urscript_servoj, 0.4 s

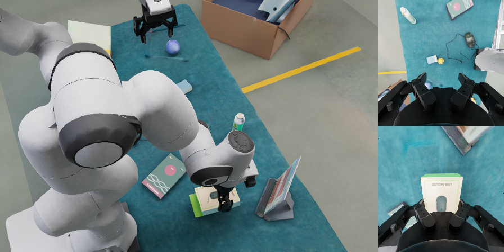R joints -73 0 68 -160 -2 153 -43, 345 -276 75, -12 0 -99, -9 -100 1, 79. L joints -1 -41 1 -153 0 113 44, 332 246 324, 1 0 -100, -100 0 -1, 85. Camera 113 -615 1080, 21 52 -83, 93 -36 0
servoj([-1.2730, 0.0072, 1.1920, -2.7954, -0.0314, 2.6730, -0.7423]) # right
rq_move(18) # right
servoj([-0.0154, -0.7111, 0.0090, -2.6784, 0.0024, 1.9746, 0.7714]) # left
rq_move(0) # left

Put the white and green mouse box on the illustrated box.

servoj([-1.3172, -0.0089, 1.2417, -2.8017, 0.0189, 2.6709, -0.7822]) # right
